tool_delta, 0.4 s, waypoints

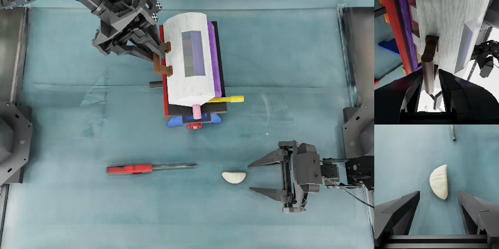R 156 746 76, -88 48 0, 1 1 100, 44. L -61 585 303, 68 67 -30, 72 -69 8, 17. Camera 783, 0 97 26, 100 0 0

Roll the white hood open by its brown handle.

R500500500500500500501 L502547505521502494499
